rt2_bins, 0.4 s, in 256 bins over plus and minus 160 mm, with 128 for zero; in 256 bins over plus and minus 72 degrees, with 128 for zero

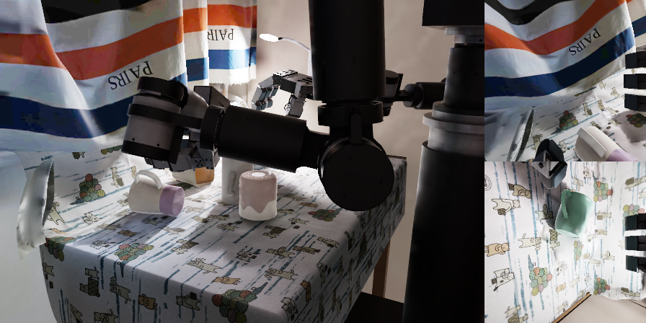R 457 -270 145, 24 -2 -97, -67 72 -18, 114, tips -110 -42 144, -159 -171 130, -136 -195 130, -108 -212 123. L 482 239 174, 96 26 -12, 28 -91 30, 114, tips -110 42 144, -160 173 129, -135 196 128, -108 214 121. Camera -87 921 377, 47 -84 -26, -87 -49 0

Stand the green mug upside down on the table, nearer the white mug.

0 136 128 110 128 128 128 0 128 128 128 128 128 128 128 128 128 128 128 128 128 128 128 128 128 128 1 128 128 128 128 128 128 128 128 128 128 128 128
